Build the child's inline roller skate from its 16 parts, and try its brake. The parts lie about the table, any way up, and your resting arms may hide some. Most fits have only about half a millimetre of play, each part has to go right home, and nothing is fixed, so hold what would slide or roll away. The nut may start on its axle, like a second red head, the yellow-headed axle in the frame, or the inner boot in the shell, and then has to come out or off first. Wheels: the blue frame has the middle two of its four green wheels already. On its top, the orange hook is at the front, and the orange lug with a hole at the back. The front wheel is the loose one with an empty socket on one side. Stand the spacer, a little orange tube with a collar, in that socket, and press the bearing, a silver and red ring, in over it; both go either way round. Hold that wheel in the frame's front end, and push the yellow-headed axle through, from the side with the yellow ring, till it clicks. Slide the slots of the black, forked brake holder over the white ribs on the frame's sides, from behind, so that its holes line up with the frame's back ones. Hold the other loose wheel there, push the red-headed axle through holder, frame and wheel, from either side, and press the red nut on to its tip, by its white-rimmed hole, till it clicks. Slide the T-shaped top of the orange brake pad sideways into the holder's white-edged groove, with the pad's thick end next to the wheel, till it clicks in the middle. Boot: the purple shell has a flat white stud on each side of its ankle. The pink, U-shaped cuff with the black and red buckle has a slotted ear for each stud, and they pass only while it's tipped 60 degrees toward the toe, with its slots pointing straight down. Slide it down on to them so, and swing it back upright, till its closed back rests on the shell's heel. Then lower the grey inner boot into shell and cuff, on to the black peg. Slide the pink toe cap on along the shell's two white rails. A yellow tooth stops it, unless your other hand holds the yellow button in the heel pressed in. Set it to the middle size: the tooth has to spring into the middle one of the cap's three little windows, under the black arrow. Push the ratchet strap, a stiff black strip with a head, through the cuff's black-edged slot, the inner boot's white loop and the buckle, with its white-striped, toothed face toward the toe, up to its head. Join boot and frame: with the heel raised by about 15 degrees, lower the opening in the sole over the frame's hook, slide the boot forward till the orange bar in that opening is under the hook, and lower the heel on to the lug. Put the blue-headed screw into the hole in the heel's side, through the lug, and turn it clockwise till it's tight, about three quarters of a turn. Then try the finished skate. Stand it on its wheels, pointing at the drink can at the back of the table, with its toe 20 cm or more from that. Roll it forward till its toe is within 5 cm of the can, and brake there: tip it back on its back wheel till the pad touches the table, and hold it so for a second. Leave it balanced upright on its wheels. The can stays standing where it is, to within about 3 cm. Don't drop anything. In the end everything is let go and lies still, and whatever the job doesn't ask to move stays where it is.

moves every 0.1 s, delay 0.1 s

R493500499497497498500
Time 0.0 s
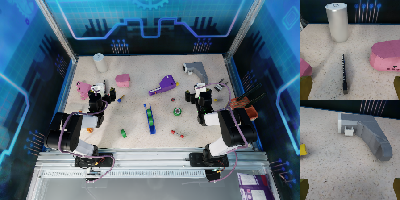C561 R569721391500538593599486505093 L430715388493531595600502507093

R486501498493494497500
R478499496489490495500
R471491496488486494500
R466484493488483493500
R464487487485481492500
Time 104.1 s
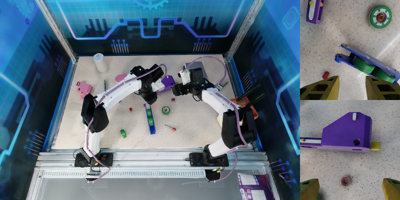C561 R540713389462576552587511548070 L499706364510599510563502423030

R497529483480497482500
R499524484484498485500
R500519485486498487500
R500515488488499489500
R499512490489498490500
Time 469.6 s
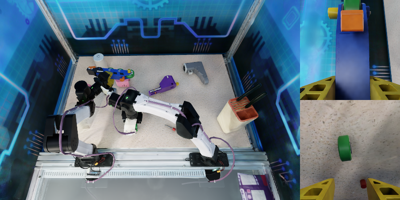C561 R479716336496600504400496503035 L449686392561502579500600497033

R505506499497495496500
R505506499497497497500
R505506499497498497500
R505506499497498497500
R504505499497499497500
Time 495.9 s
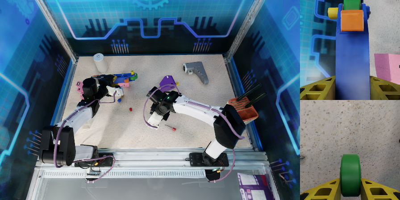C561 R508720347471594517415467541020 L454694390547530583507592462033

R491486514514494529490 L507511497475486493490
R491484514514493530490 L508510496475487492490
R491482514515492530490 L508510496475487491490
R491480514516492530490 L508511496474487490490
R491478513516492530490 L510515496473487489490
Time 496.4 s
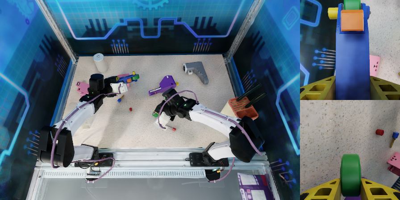C561 R511717350446579527428439533020 L457697388539550577522577440033

R491476512517491531490 L510520495472488489490
R492474512518491531490 L511522494472488489490
R493472511518491531490 L511521493472489488490
R494470510519491530490 L513518492473489487490
R495468509519491530490 L513517492473489486490
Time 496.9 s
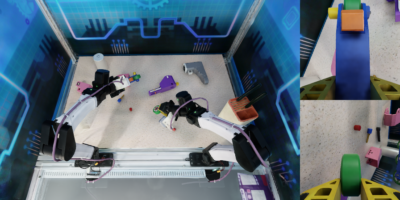C561 R513714353425557533447418522020 L460701387536565567542553426033

R495468507518492528490 L516516491473490485490
R495468505517492525490 L518515490473492484490
R492473503514493521490 L520515488473493483490
R491480502511494517490 L521514486473493482490
R488486500508495513490 L521513486473493481490
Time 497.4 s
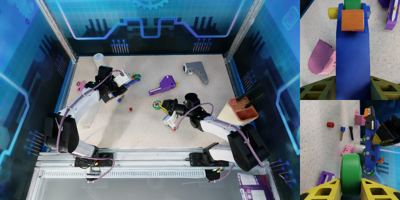C561 R512707356412531536469405507020 L463705386539575554560525424033

R486489499506496510490 L520512486473493480490
R490492498505497507490 L520510486474493479490
R493495497504497506490 L521509485474493478490
R497496499503499505490 L520508486474493477490
R498498500503499504490 L519507487474492477490
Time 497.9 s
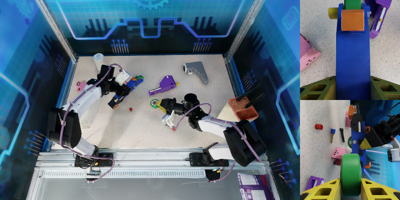C561 R509704356410524536475403502020 L469707383551576541571490430033

R498500499502499503490 L519505488475492476490
R498500499502499503490 L519504488476493476490
R498500498502499503490 L520503488477493475490
R498497499503499503490 L520505489478493474490
R498493500503499503490 L519507488478493473490
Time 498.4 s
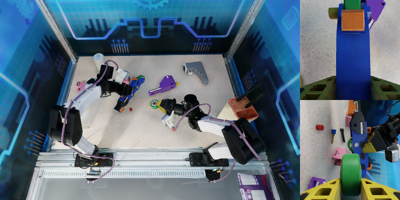C561 R509706356410524535476403503020 L473707382562570534573462444033

R499492500503499503490 L519508487478493473490
R499494500502499502490 L519506488479494472490
R500497499 L519502489481494472490
L519498490483494471490
L518496491484494471490
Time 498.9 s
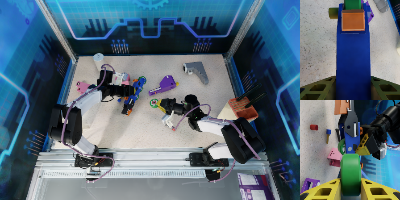C561 R509704356408520535479402500020 L478709379577556532564431467033

L518492491486494471490
L518488492488494471490
L518486492491494471490
L518484493493495472490
L519483493494496473490
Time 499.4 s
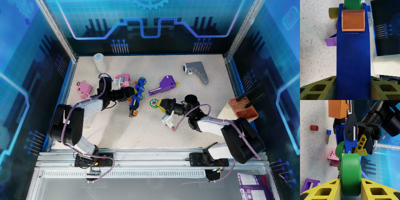C561 R509704356408520535479402500020 L480710378584540538547413487033

L519483493495496473490
L518487493496496475490
L515490493496495476490
L512489496497494478490
L509488498499492480490
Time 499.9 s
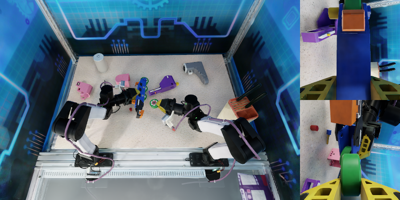C561 R509704356408520535479402500020 L485708375588518544521402498033

L507487499501493483490
L506489499501493485490
L503492500502495489490
L501495500502497493490
L500498499502498496490
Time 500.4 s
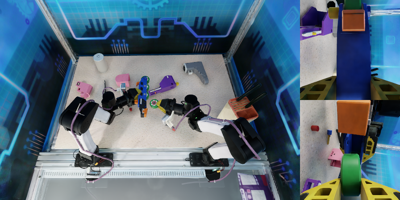C561 R509704356408520535479402500020 L488705375587504550504400501033

hold
L501503498
L501505498
L501506498
L501504498
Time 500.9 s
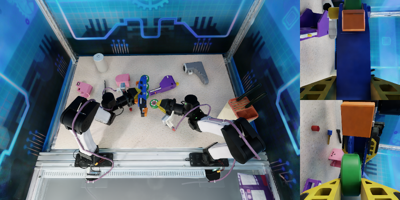C561 R509704356408520535478402500020 L488704375586501551502400500033

hold
hold
hold
hold
hold
